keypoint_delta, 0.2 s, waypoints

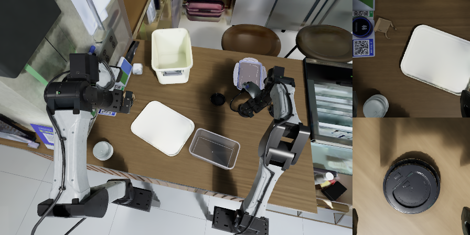R 321 813 444, -16 97 18, 79 2 61, 98. L -219 554 339, 9 87 48, 98 1 -20, 98. Camera 873, -3 90 44, 100 4 0

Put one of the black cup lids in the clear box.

R500503500497499498504499504 L500500500
